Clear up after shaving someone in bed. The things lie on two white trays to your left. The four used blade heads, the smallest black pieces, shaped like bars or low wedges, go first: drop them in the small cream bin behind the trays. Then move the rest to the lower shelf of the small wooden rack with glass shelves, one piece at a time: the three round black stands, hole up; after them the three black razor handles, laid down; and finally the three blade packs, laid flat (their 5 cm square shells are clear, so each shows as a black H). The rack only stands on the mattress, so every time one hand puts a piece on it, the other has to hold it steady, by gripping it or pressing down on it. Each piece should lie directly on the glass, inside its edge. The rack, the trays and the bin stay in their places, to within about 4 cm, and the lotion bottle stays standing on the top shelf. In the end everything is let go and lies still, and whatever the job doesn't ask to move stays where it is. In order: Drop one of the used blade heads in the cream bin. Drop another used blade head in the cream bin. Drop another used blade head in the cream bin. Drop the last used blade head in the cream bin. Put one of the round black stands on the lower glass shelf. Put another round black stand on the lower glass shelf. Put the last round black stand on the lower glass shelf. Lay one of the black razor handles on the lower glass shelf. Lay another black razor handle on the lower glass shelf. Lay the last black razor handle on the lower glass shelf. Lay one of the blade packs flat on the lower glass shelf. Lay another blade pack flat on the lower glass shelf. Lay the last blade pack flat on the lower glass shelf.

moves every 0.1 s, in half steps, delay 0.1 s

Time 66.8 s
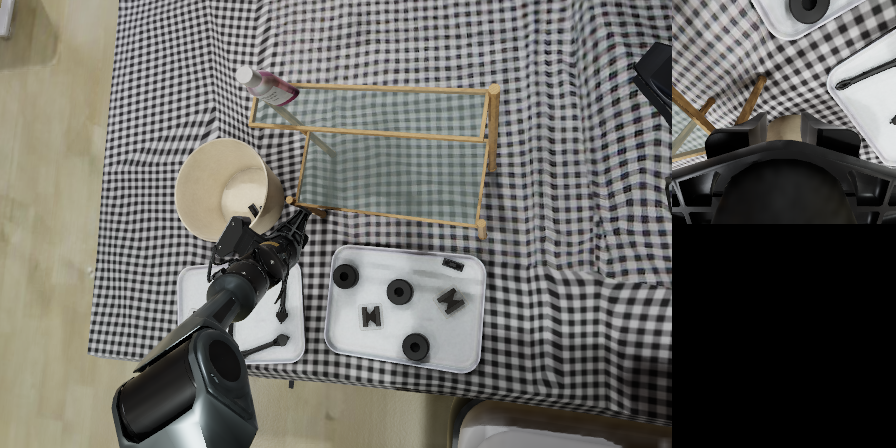C571 R530607296434502575475405480051 L422700266485594530444517419033

R500496498 L654556462517464476500
L658562458515464474500
L657562454512466470500
L659562453510468470500
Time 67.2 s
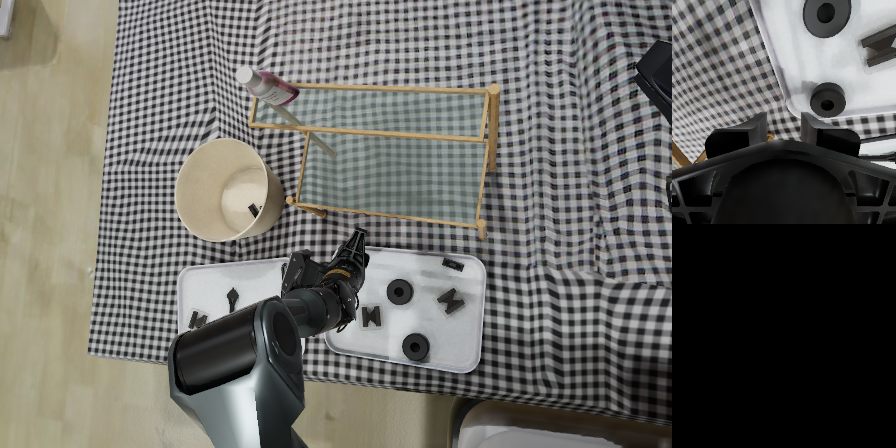C571 R530607296434501575475405479051 L445709258491594533462527412033

L647556455508470471500
L636552458506474471500
L597538467505480477500
L565528475502484484500
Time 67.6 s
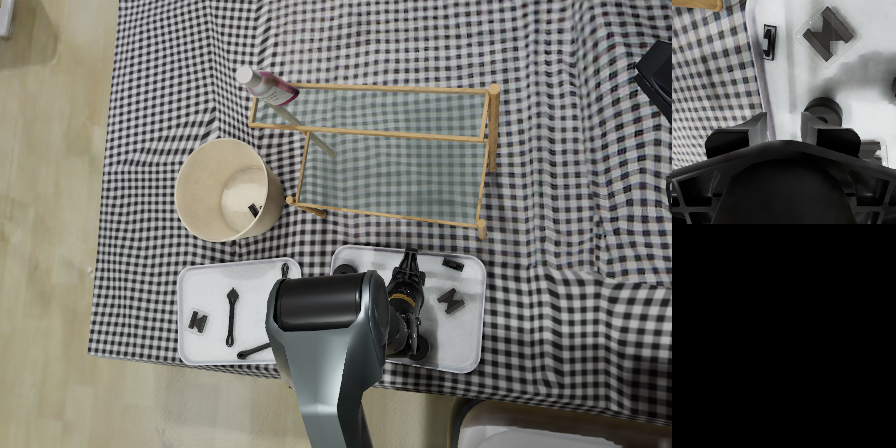C571 R530607296434501575475406479051 L468717251499594535480534408033

L535514489501492492500
L516506498
L506506499
L504506499
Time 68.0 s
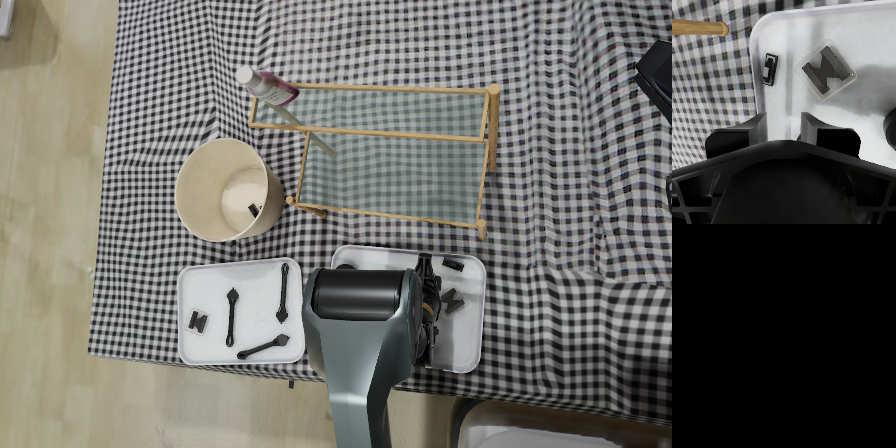C571 R530606296434501575475406479051 L474719249502593536486536408033

L504506499
L502506500
L504506499
L504506499
L504506498
L504506499
L504506499
L504506498
L504506498
L504506499
L502506500
R488510502496498502500 L515512504500502500500
R476520501495494507500 L528520511500506498500
R450552500490488513500 L549530524500514498500
R425580499484482518500 L567540534500520498500
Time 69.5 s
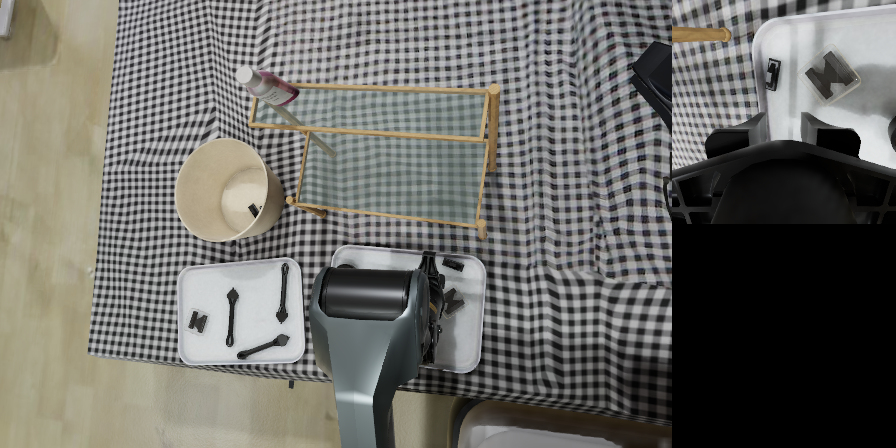C571 R528608296433501574477405480051 L476720251503593537484537408033

R406612490476476521500 L558540529500518500500
R397628481473472522500 L543538519498512500500
R404624472475472521500 L524542511
R413614469476474521500 L511546511
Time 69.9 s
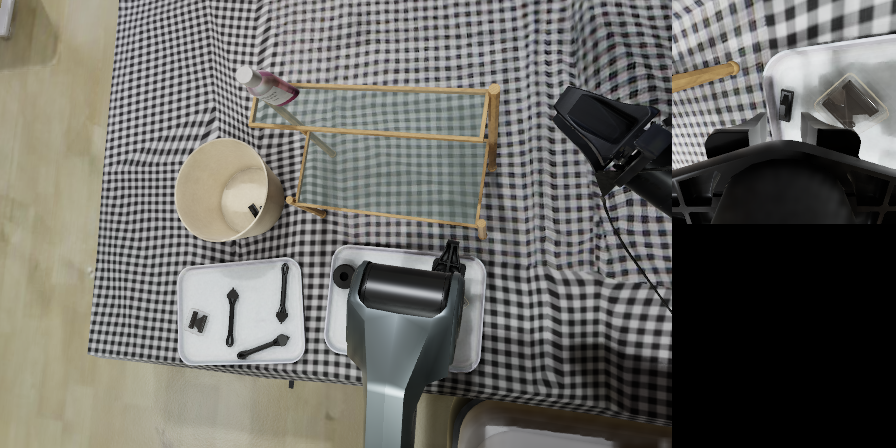C571 R514627294425502566490401491051 L484726256506593537476538411033

R438578474484480516500 L507546511
R459548481489486511500 L505544511
R483518492495492507500 L505534509
R494500501 L505526507
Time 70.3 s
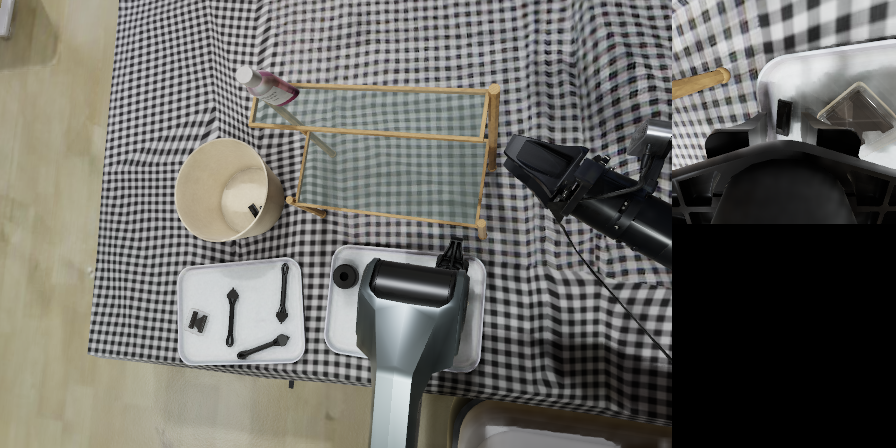C571 R504643289419503558497400501051 L484732257506593537475537410033

R496492502 L505520505500500498488
R499492504 L505520505502500498489
R501492504 L505520505502498500474
R501494504 L505518505502500500478
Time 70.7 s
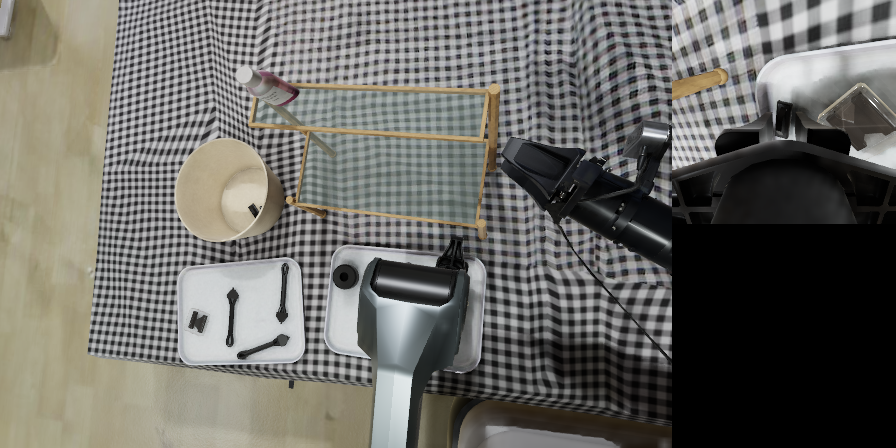C571 R504643288418502558498400502051 L484733258506593536475536410017

R501494504 L505514505502500500489
R501494504 L504514503502500500489
R501494504 L504514503502500500489
R501494504 L505500505
R501494504 L504484503504500498490
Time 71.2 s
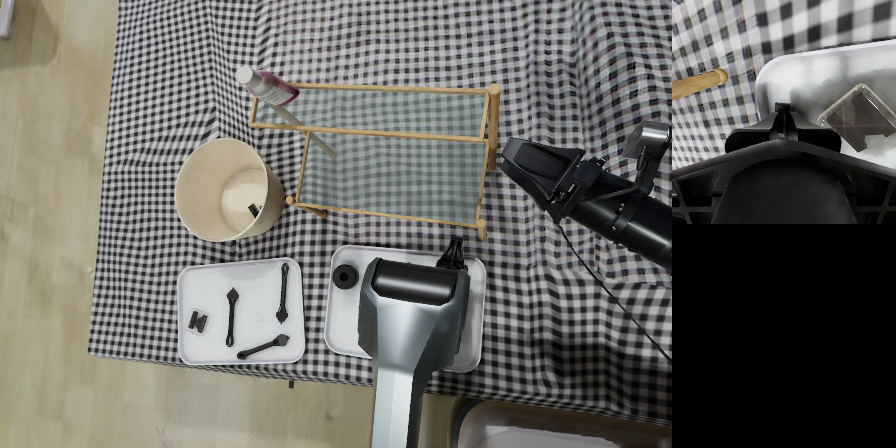C571 R504643288418502557498400502051 L485733258506593536475537410011

R501496506 L495462495504500499490
R503496506 L488440485504502501490
R503498506 L467434482505504505490
R502498504 L447438481503506510490
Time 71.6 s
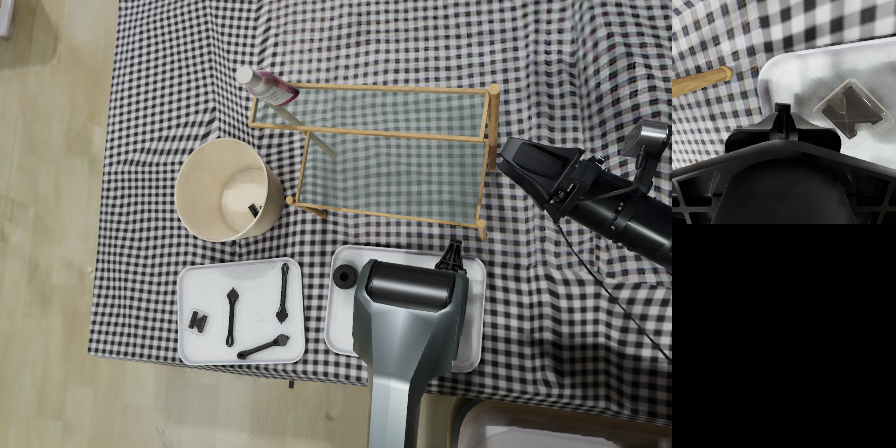C571 R503642288418502557499400501051 L483725255505593537474537411011

R505498505 L427444479504508514490
R503498506 L415448479502508516490
R503498506 L431462483502508514490
R503498506 L450472490501508510490
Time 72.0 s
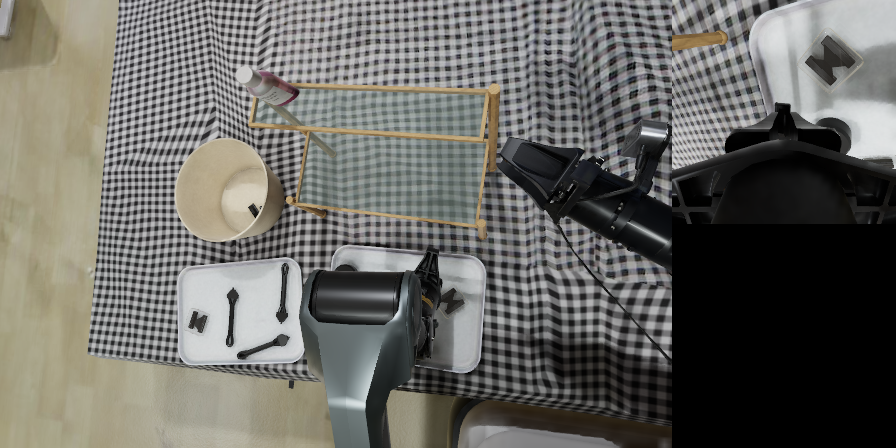C571 R503642288418502557499400501051 L472717252501593537469535411011

R505498505 L477486495501506506490
R504498503 L492496497
R502498504
R502498504
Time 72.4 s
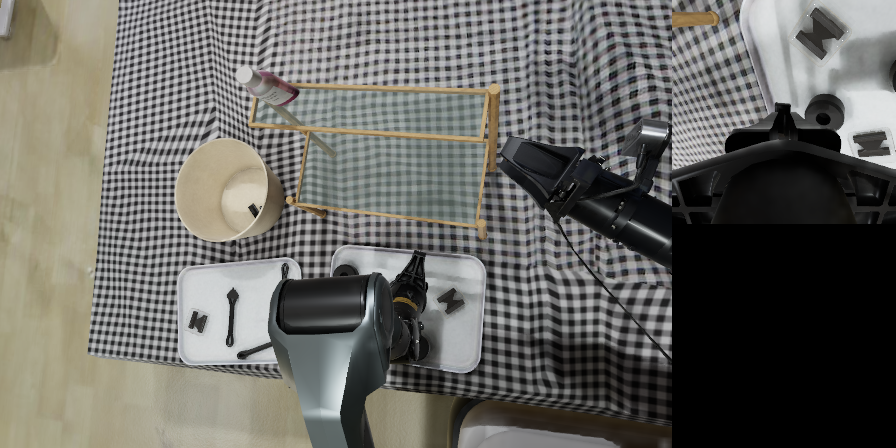C571 R503642288418502557499400501051 L467715251498593537466534412011

R502498504
R502498504
R502498504
hold
hold
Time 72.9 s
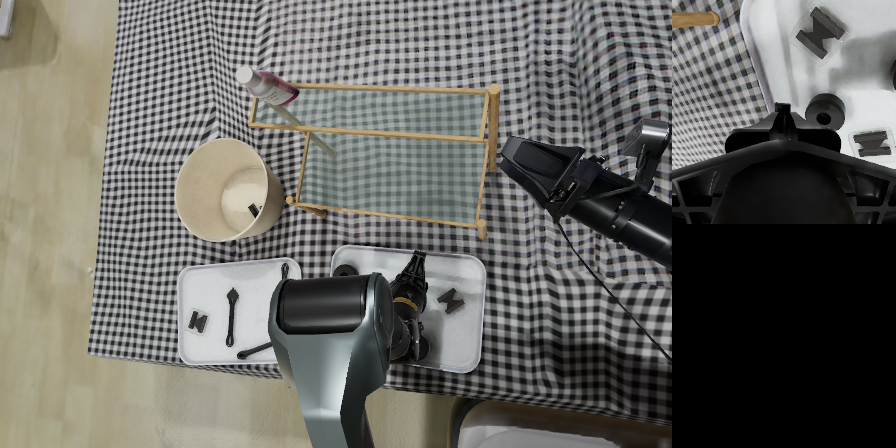C571 R503642289418502557499400501051 L467715251498593537466535413011

hold
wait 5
R493506505500500498494 L487494510500502502490
R485510512500500498494 L474488517501504504490
R476514521 L440474534500508512490
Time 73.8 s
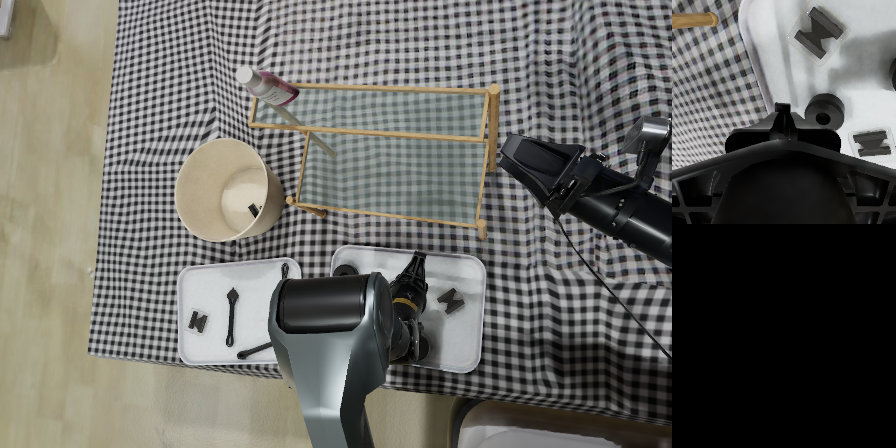C571 R503642290418501557499400500046 L466715250498593537464534413011

R471516528 L410460552498510516490
R465510527 L380444568499516522490
R459504523 L362436574497518525490
R464500515 L353430577495522525490
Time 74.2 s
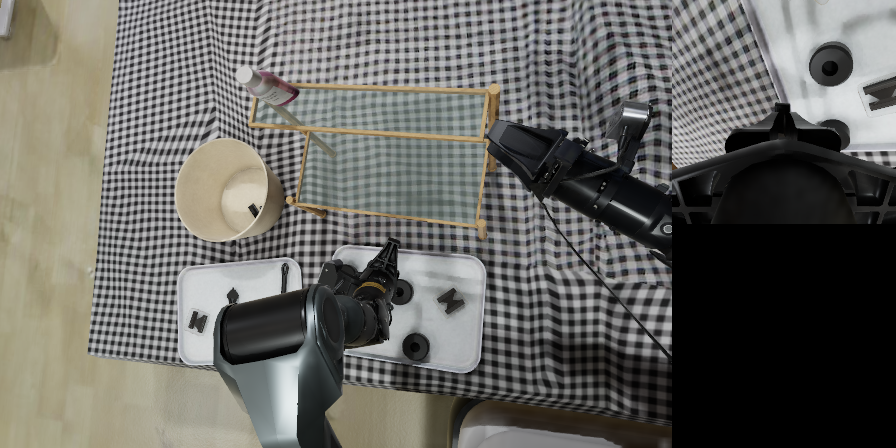C571 R499644296418501558499400500046 L449708259492593536455529416011

R470498506 L351426578493524525490
R480498499500500498460 L350422576493524523490
R486498498500500498460 L350418576495524523490
R490498497500502500470 L350418574495524521490
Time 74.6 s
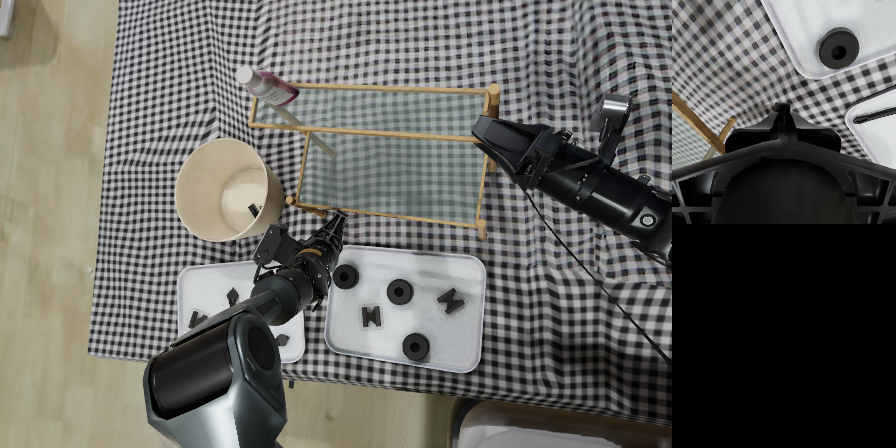C571 R496644297418501557499400501010 L425700270485593533441519421011

R492496497500502500490 L350418574492526519490
R492500497500500498492 L350424574492528519490
R494502499500502498492 L352432573492524517490
R496502499500502500492 L362444568494522517490
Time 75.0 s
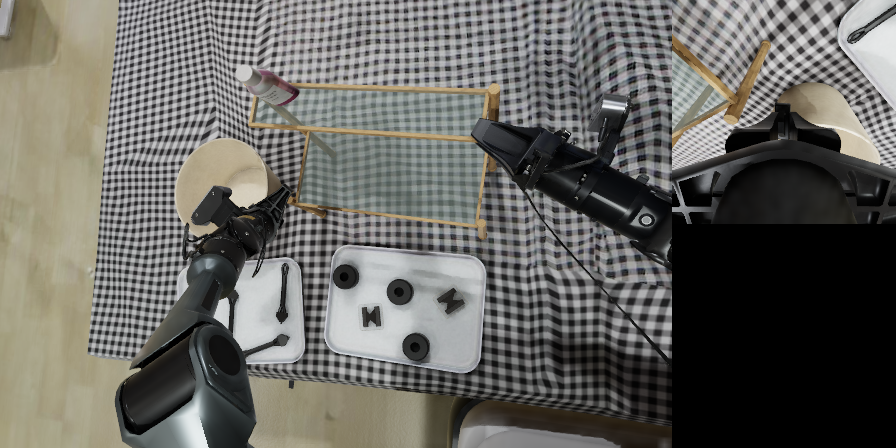C571 R496644297418501557499400500009 L403693281482593532429510430011

R496500497 L369452565494522517490
R496502497 L402456551498518512530
R496502497 L430456537499512510530
R496502497 L457456528503506508521
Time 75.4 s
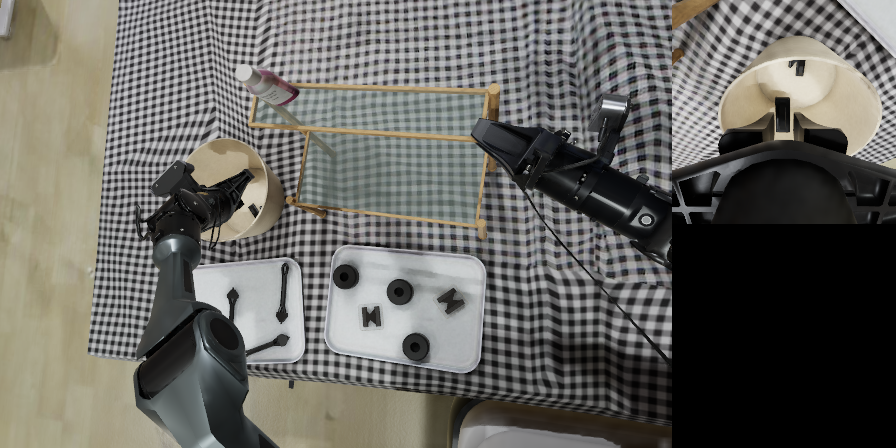C571 R496644297418501557499400500009 L384693289480594529421502439037

R496502497 L471454528509502507500
R496502497 L487448512509502509500
R496502499 L498444496511502509500
L519450461512502513536
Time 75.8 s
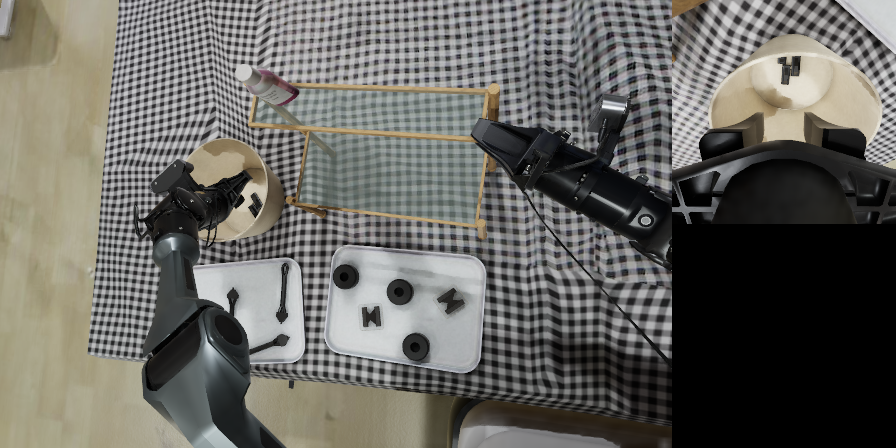C571 R496644297418501558499400500009 L384695288481594528419501441039

L532454435514504514536
L549472409514506518521
L559488392515508520500
L564514385512508519500
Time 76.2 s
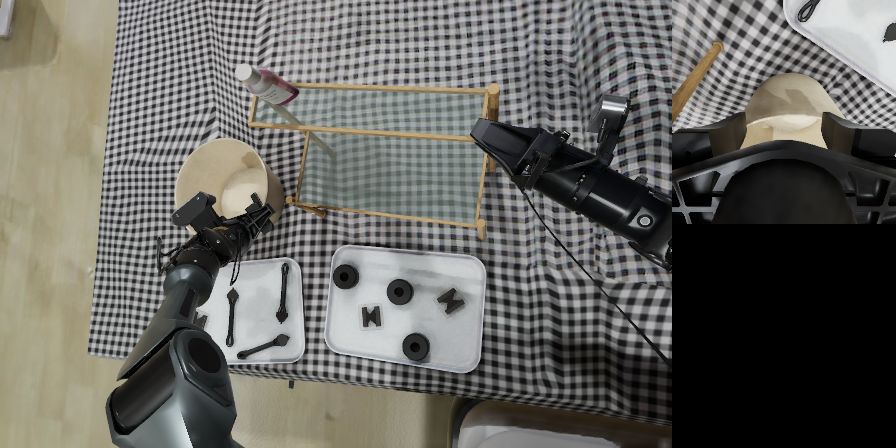C571 R496644297418501558499400500009 L395697271479593529418499443075

L566538385510508519500
L556544398510506519500
L545544412510504519500
L527530440510502515500
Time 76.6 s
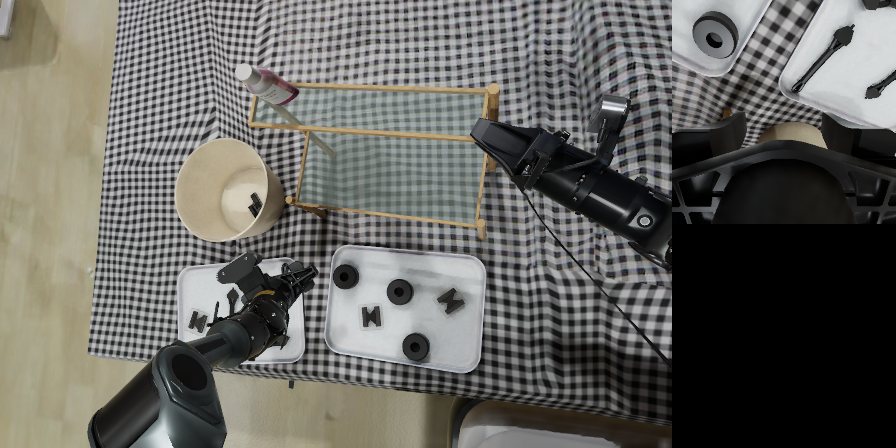C571 R496644297419501558499400500009 L409706249475591532414495449075

L514518464508502513500
L499502490507500509500
L492496503505498505500
L489492507504498503500
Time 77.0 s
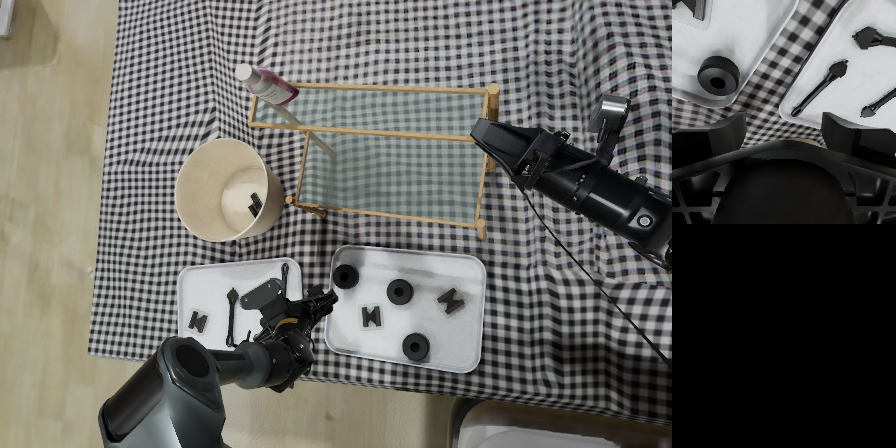C571 R496644297419501558499400500009 L414710241472590535413492450075

L489492507
L489492507
L491492509
L491492509
L491492509
L491492507
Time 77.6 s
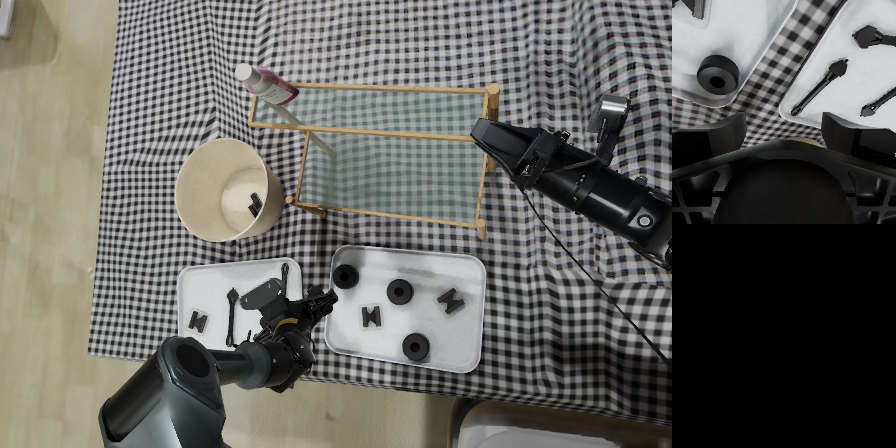C571 R496644297419501558499400500009 L413710241472589535414492450075

L491494507
L491494507
L491492507
L491492507
L493494507
L493494507
L504500516504502503500
L515510522507506505500
L540524543513518510500
L558536563518528516500
L568542576522532517500
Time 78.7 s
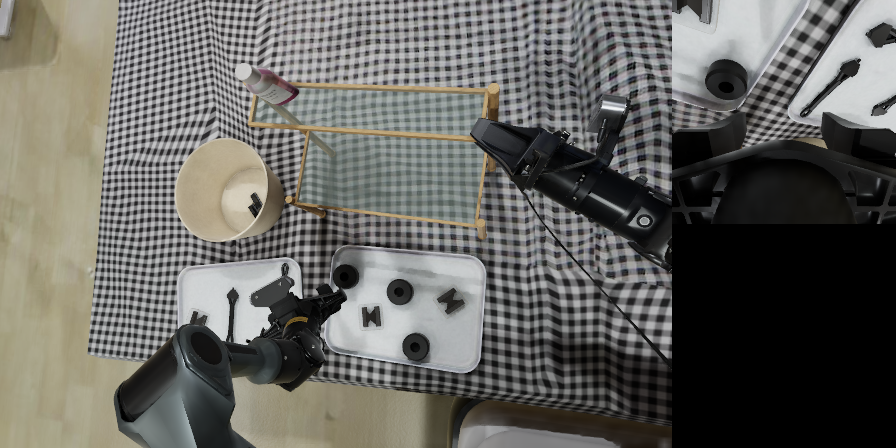C571 R496644297419501558499400500009 L419715245472587540410491457075

L567542580525532519500
L545540569522524515500
L527538555518516512500
L507536539513508508500
